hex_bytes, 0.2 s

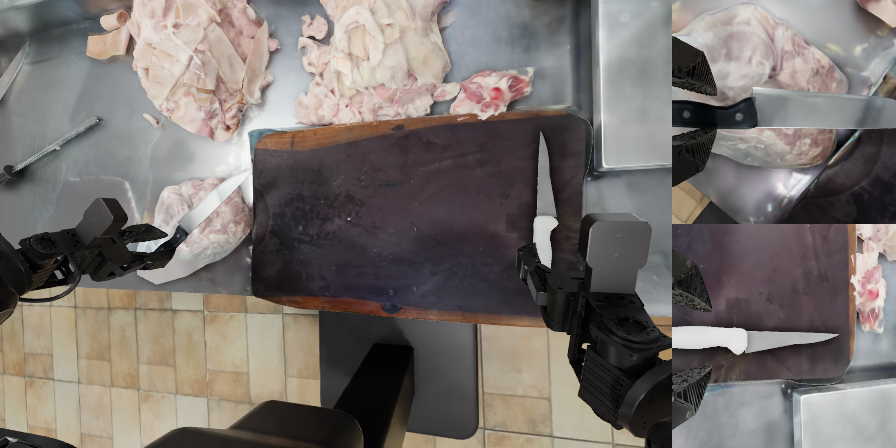R 144 627 -45, 0 93 37, 100 0 0, 51. L -568 640 -52, 9 99 6, 64 -1 -77, 31. Camera 750, -30 95 -2, 95 30 0

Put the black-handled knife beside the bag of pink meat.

8008008008008008007287096F77EF8017EF7D7FFF
